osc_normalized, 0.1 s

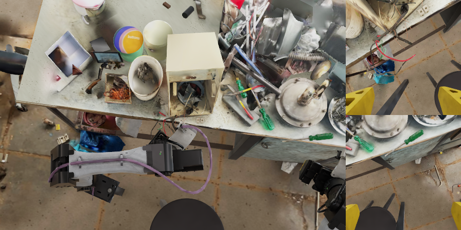R 278 -358 308, 49 -1 -87, -3 -100 -1, 94. L 205 75 199, 45 10 -89, -21 -95 -21, 64. Camera 29 -7 1267, 24 10 -97, 40 -92 0

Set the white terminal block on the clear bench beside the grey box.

[0.000, 0.000, 0.000, 0.000, 0.000, 0.000, -1.00, 0.056, -0.095, -0.114, -0.005, -0.085, 0.093, -0.13]
